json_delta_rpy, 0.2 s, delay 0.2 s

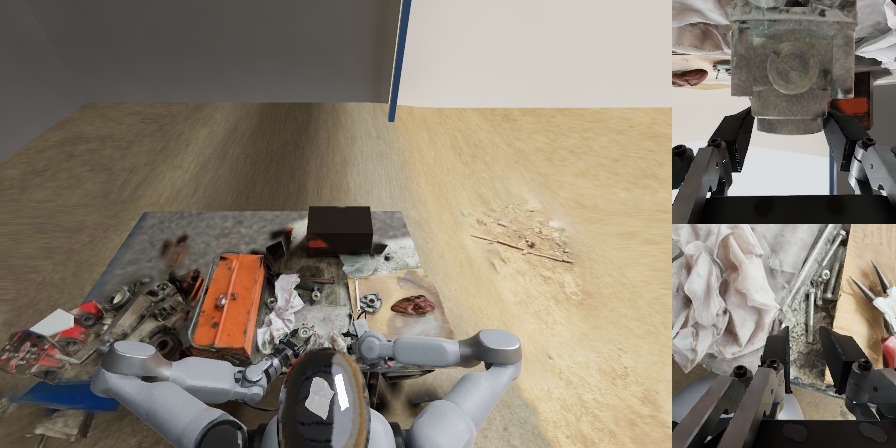R 386 -83 64, 36 14 -92, 32 -95 -2, 26. L 418 110 125, 77 -48 -41, 53 85 0, 54. Camera -95 -19 1244, 71 1 -71, 1 -100 0

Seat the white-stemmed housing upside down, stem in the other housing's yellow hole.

{"right": {"position": {"x": 0.2, "y": -0.5, "z": 0.3}, "rotation": {"roll": -0.3, "pitch": -0.4, "yaw": 0.0}}, "left": {"position": {"x": -0.2, "y": 1.6, "z": -1.7}, "rotation": {"roll": 0.4, "pitch": 0.7, "yaw": 0.1}, "grip": 0.80}}
